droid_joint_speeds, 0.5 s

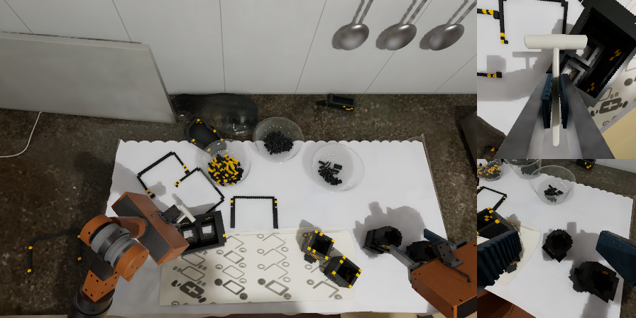R joints 106 -86 -82 -123 22 100 -20, 433 -263 153, 62 25 -74, 38 -93 1, 85. L joints -112 -82 115 -113 -23 114 11, 486 303 100, 18 -18 -97, -72 -70 -1, 8. Camera 376 146 798, 38 -1 -92, 0 -100 1

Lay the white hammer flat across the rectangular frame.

[0.00, 0.00, 0.00, 0.00, 0.00, 0.00, 0.00, 0.03, -0.25, 0.12, 0.51, 0.19, -0.48, -0.16, 0.45, 1.00]
